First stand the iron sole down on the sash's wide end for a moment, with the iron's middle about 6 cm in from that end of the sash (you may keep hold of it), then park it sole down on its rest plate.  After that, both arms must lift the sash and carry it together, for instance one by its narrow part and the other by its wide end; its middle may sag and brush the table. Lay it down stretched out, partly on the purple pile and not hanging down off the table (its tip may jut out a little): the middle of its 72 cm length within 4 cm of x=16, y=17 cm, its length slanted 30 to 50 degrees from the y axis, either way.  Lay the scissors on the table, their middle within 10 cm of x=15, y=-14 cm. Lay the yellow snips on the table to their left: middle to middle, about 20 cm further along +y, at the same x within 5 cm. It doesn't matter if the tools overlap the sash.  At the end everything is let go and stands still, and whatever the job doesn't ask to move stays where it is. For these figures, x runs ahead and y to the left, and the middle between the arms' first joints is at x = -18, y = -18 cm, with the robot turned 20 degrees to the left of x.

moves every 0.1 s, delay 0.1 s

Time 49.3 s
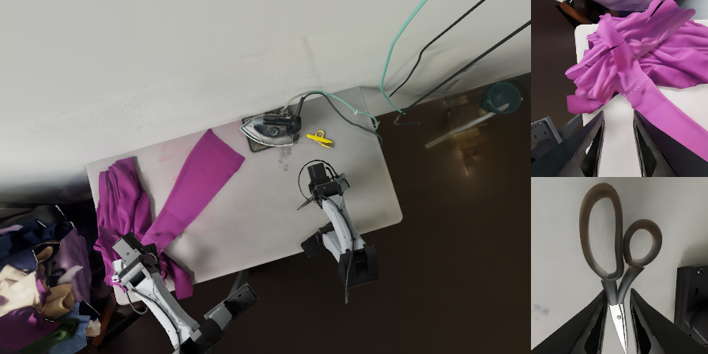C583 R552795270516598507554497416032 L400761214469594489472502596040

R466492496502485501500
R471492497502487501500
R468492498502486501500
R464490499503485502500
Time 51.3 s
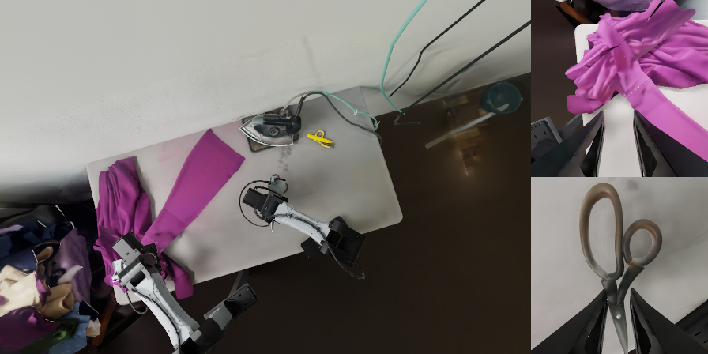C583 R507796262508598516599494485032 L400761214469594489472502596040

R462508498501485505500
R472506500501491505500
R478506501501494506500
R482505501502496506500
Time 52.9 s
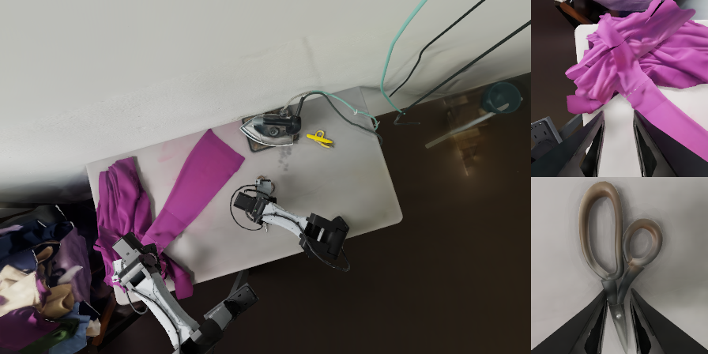C583 R498807262503598517600496501032 L400761214469594489472502596040

R493497498500499503522
R493497498500499502522
R493497498500499502515
R494497498
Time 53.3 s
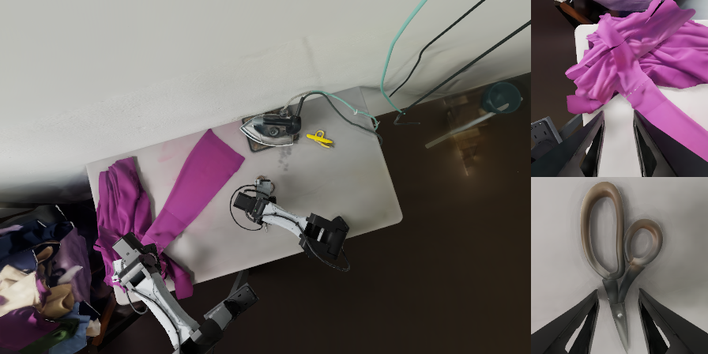C583 R497807262503598518600497501053 L400761214469594489472502596040

R495497500
R496497501
R496497501
R497498501
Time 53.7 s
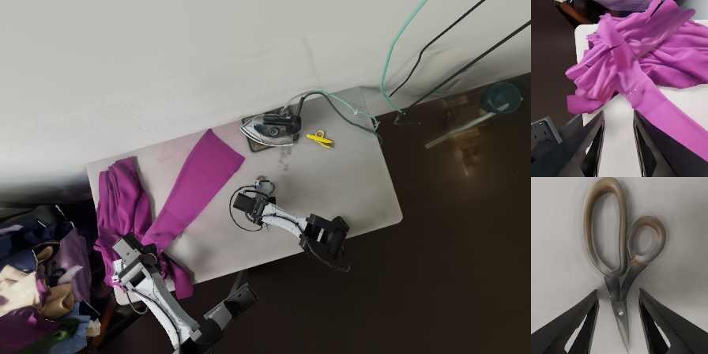C583 R497807261502598517600498502053 L400761214469594489472502596040

R498498501
hold
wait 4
R504477503
R507455505
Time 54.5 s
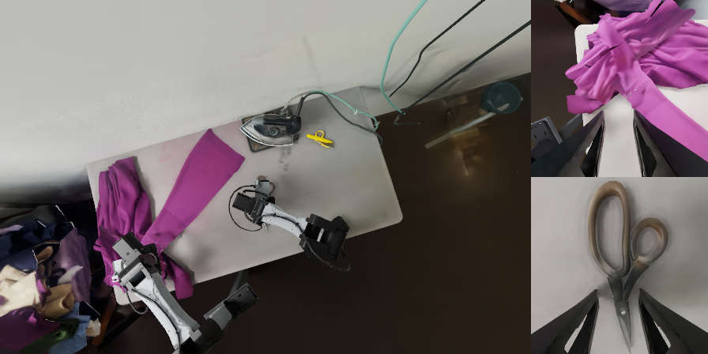C583 R496806262501598517600498502053 L400761214469594489472502596040

R518452513500493500500
R531461519500486499500
R538483516498486495500
R542498514497482493500
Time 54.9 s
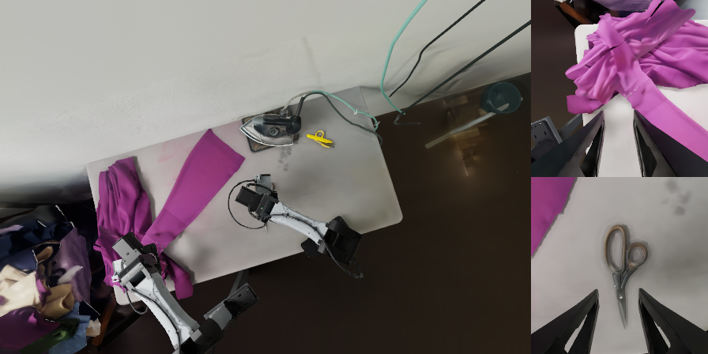C583 R498791267495598520600504507053 L400761214469594489472502596040

R542505513497479494500
R542505515497478496500
R541501520499478497500
R537500521499476498500
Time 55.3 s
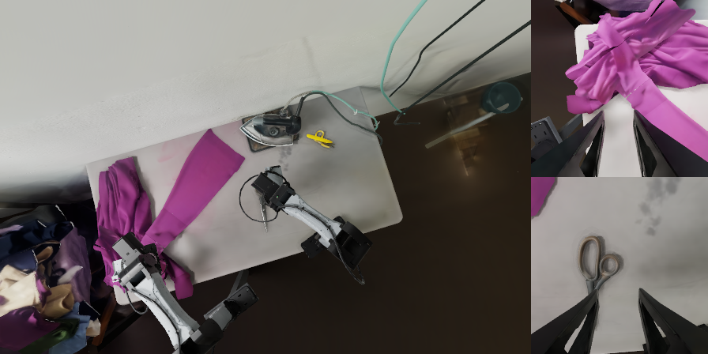C583 R511791274496598518598500521053 L400761214469594489472502596040

R535502519499475499500
R535503519499474499500
R535503519499474500500
R532502519499474500500
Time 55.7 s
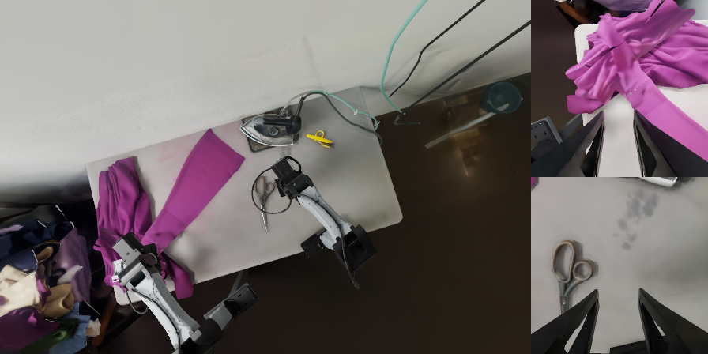C583 R525790283494599516592499540053 L400761214469594489472502596040

R531501521499474500500
R529501523500473501500
R527501524500474501500
R526501526500474501500
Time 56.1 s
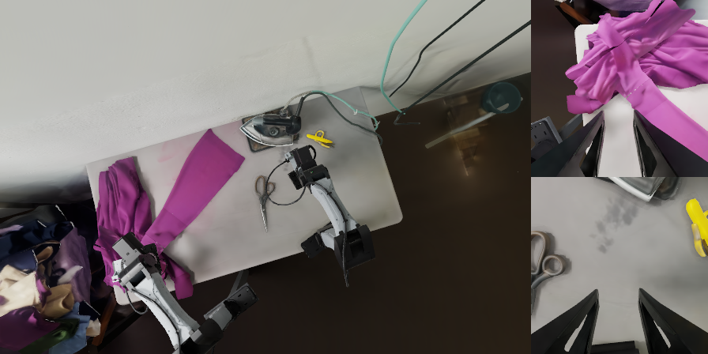C583 R535790290493599515584498554053 L400761214469594489472502596040

R525501527499473501500
R523501525499475502500
R523502526499475502500
R523504525498475502500
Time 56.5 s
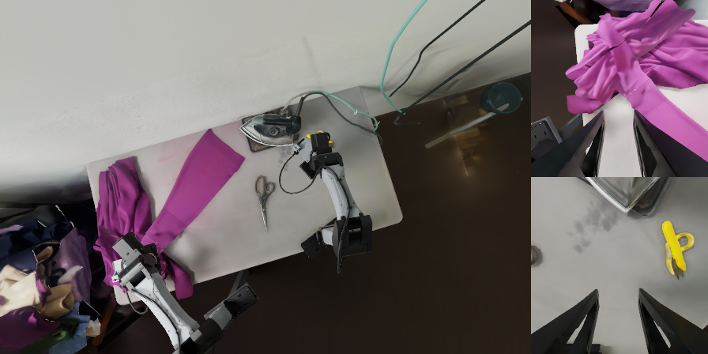C583 R546790301490599514570497572053 L400761214469594489472502596040

R522504525498476502500
R522505526498477502500
R521505526498477502500
R520506525497478502500
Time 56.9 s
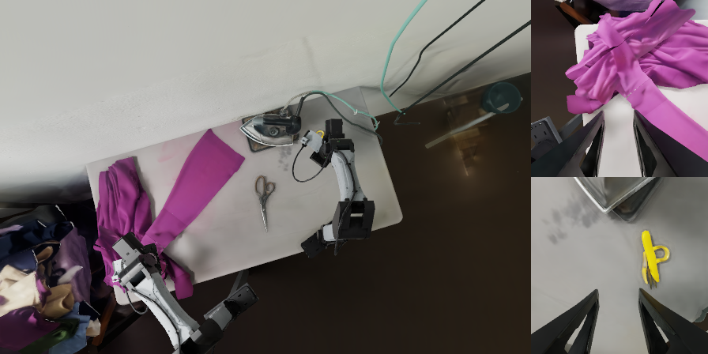C583 R553790311489599512556496583053 L400761214469594489472502596040

R513506515497483503500
R509506510496485503500
R506506506496487503500
R506506508496488503500
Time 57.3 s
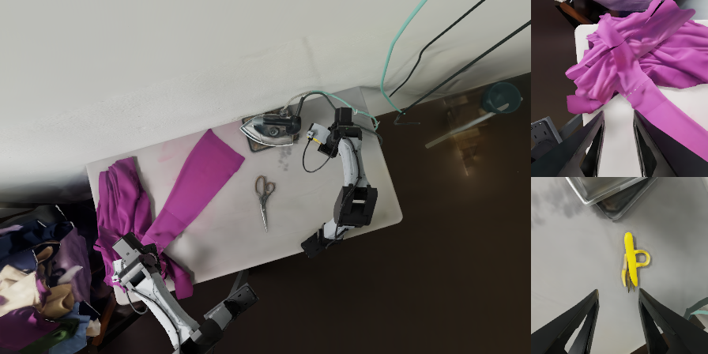C583 R559791319487599510542496591053 L400761214469594489472502596040

R507507506496491503500
R506507503496492503500
R504507501495494503500
R503507500495494503500
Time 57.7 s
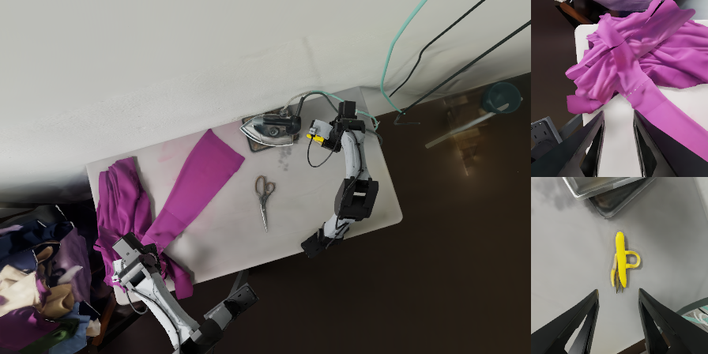C583 R562791323487599509534496594053 L400761214469594489472502596040

R502507500496495503500
R503507500496495504500
R503507499496496504500
R501506498496497504500
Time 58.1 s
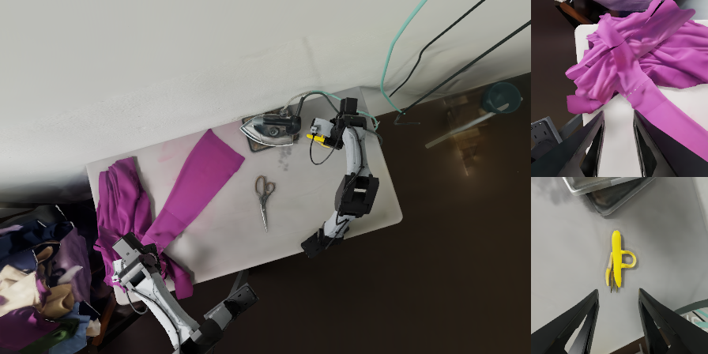C583 R563791326487599508529496596053 L400761214469594489472502596040

R499506495496499503500
R498506493495499503500
R498506493496500503500
R498506494496500503500
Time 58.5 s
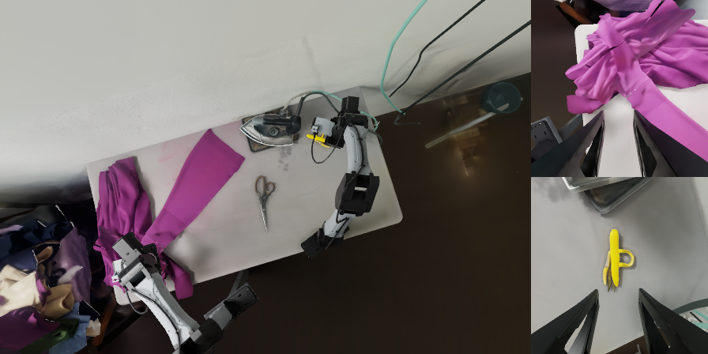C583 R564791326486599508528496596053 L400761214469594489472502596040

R498507494496500503500
R498506494496500503500
R499505496497500502500
R500502497
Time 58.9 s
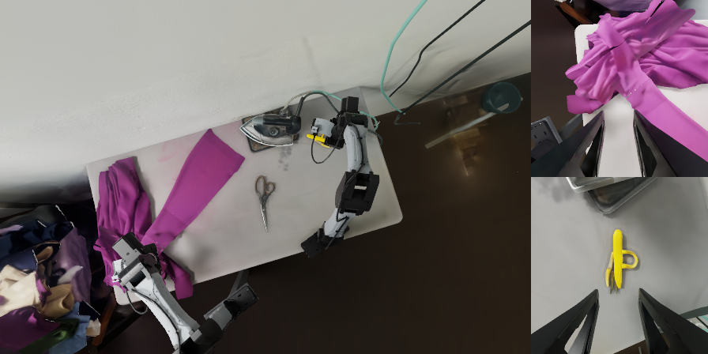C583 R563793325485599505527499596053 L400761214469594489472502596040

R500500499
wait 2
R503511498
R505521497500501500500
R506527496
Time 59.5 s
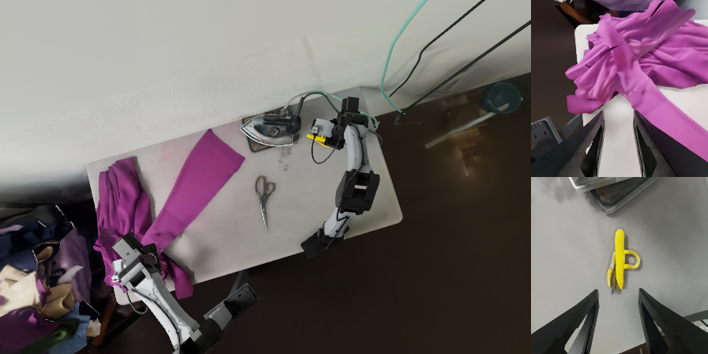C583 R563794325484599504528500596053 L400761214469594489472502596040

R504529497
R502525501
R501521503
R501517504
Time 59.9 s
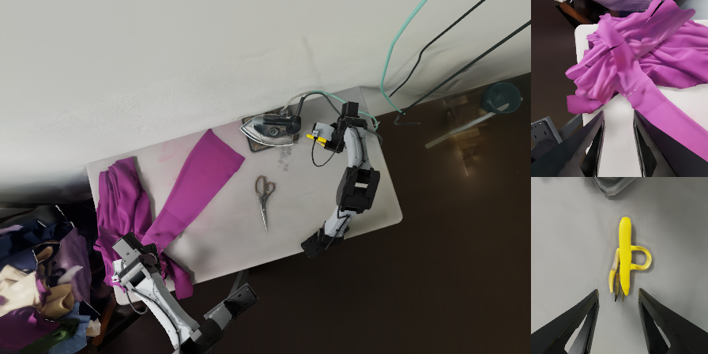C583 R565801323483599503529502596053 L400761214469594489472502596040

R500512503
R500511502
R500512501
R500512499
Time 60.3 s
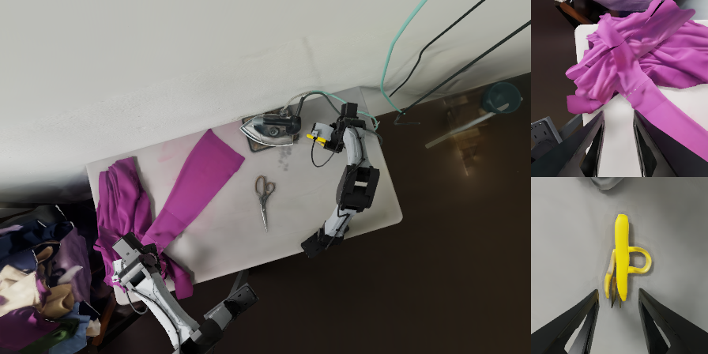C583 R565804324484599504528501596053 L400761214469594489472502596040

R500514498
R500514499
R500512499
R500509499
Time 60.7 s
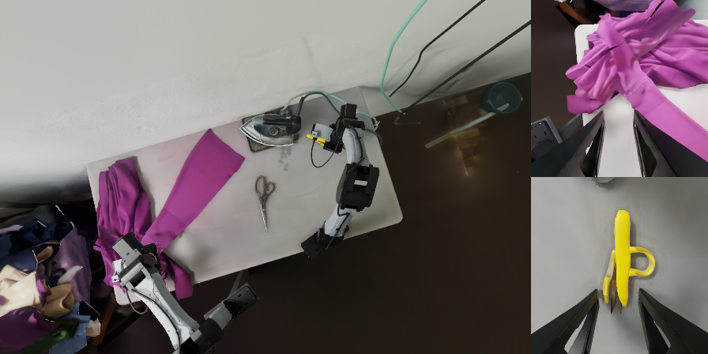C583 R565806324484599504528501596053 L400761214469594489472502596040

R500507499
R500505499
R500505499
R500506498500500500494
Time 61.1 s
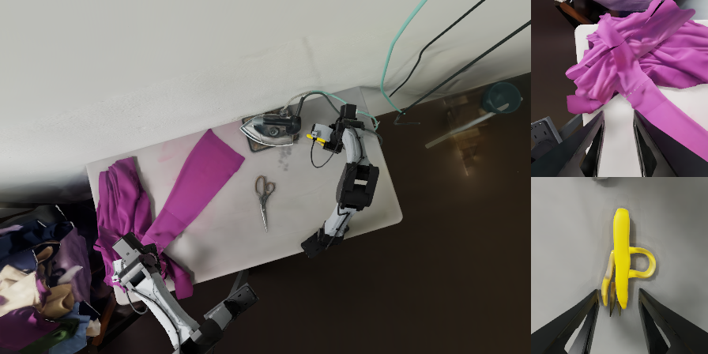C583 R565807324484599505528500596053 L400761214469594489472502596040

R500505498500500500494
R500505498500500500487
R499505496499500500487
R500505496499500499487
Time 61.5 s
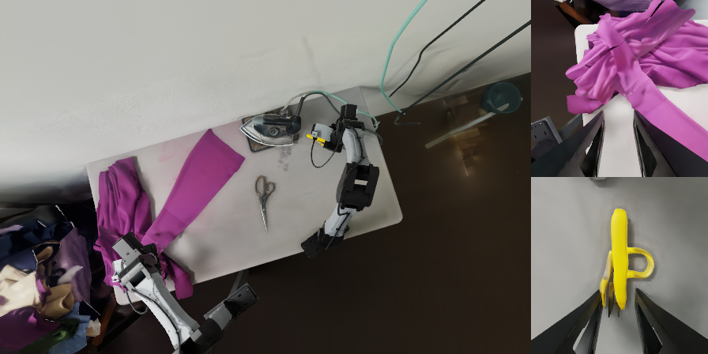C583 R565807324483598506529499596041 L400761214469594489472502596040

R500505497499500499487
R500505497499500499487
R501505497499500499487
R501505497499500499487
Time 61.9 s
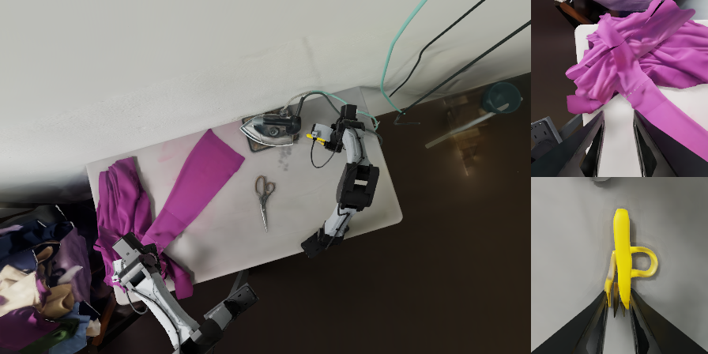C583 R565807324483598506528499596030 L400761214469594489472502596040

R501505497499500499494
R500505497499500499494
R501504497499500499494
R501505497499500499504
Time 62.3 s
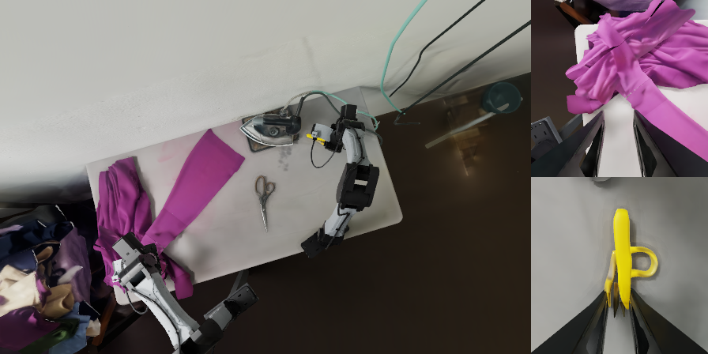C583 R565807324483598506528499596030 L400761214469594489472502596040

R501505497
R500505497
R500505497
R501505497
R501505497
R501505497
R499485495
R498466493
R486454478499506499500
R477444465500511499500
R471449461502514498500
R468462461501514498500
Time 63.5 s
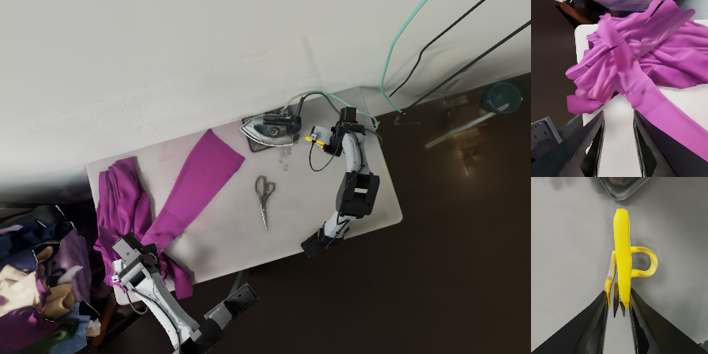C583 R561798317482598505533501594030 L400761214469594489472502596040

R471477464500515498500
R481485474499513498500
R480485478501513498500
R476484481503513498500
